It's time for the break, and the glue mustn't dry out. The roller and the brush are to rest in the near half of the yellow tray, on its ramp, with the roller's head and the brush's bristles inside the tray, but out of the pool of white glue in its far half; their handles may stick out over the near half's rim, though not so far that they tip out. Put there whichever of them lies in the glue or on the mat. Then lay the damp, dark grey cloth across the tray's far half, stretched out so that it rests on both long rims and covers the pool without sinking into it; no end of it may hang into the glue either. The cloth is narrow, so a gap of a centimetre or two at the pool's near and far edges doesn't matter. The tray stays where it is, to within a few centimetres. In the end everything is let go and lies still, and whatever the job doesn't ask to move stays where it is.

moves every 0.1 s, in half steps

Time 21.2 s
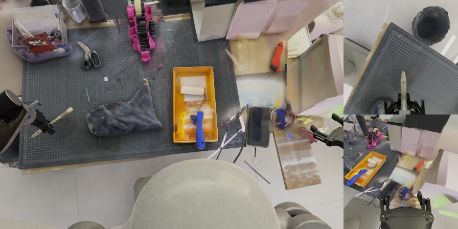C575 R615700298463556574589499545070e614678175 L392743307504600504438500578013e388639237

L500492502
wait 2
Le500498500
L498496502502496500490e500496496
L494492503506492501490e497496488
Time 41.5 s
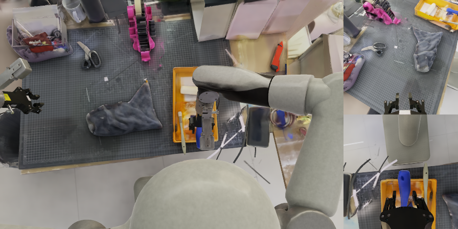C575 R529750301500595469400500499044e589644295 L392720322536590524555500416024e386643231

R502512498
R502512498
R500512498
R500512498
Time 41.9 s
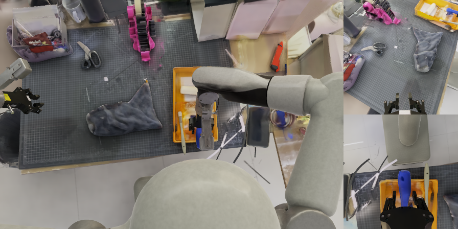C575 R529752301500595469400500499044e589645296 L392720322536590524555500416024e386643231

R502510498
R502510500
R500506500498500500460
R500504498498500500460
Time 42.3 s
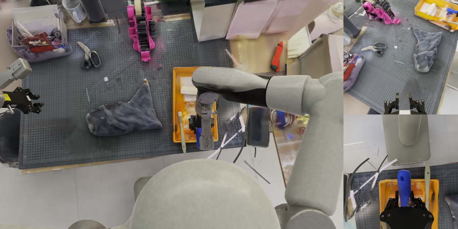C575 R529753301500595469400500499029e589646296 L392720322536590524555500416024e386643231

R500502496500500500470
R500502496500500500473
R500502496500500500473
R500502496500500500473
R500500498
R502498498
R502490498
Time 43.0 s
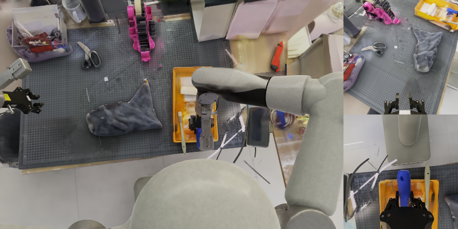C575 R529753301500595469400500499028e589646296 L392720322536590524555500416024e386643231

R500482498
R500486502
R499492506
R499496506
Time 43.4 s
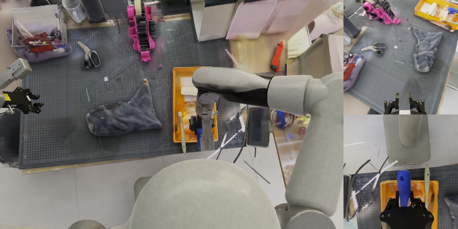C575 R529752300500595468400500499028e589645296 L392720322536590524555500416024e386643231

R498496504
R498496504
R498496504
R500498504
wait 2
R501492492
R502484482
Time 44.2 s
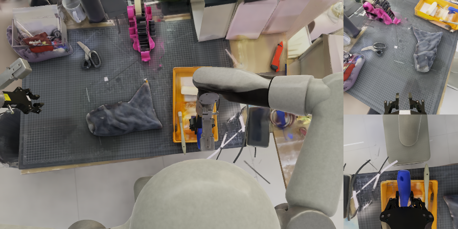C575 R529750300500595469400500499028e590644295 L392720322536590524555500416024e386643231

R502482476
R502486482
R502492478
R503496472
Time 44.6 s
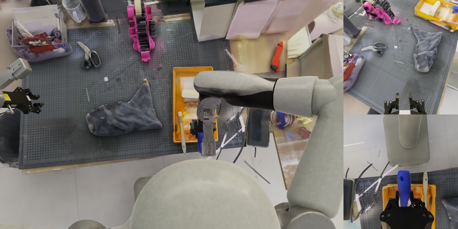C575 R529748295500595469400500500028e592642294 L392720322536590524555500416024e386643231

R503496470
R503498470
R505498470
R505498470
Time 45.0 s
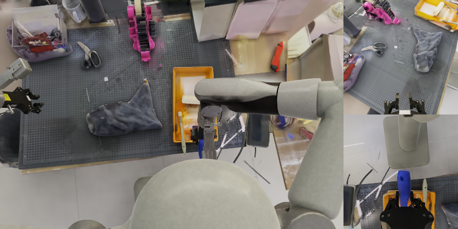C575 R530747289500595469400500500028e594641293 L392720322536590524555500416024e386643231

R505498472
R505500472502500498490
R505502472
R505504470
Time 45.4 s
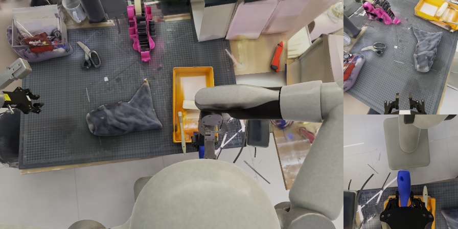C575 R530747283500595470400500500028e595640293 L392720322536590524555500416024e386643231

R505506470
R505506470
R505506470
R504514480
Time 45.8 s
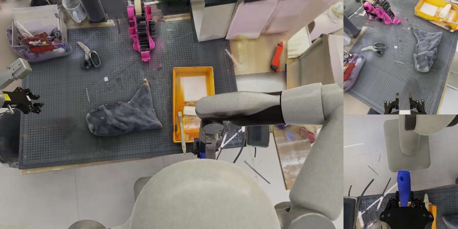C575 R531748278500595470400500500028e596641292 L392720322536590524555500416024e386643231

R503520488e508522503
R503516490e510524501
R501508492500500502514
R501502494500500500514
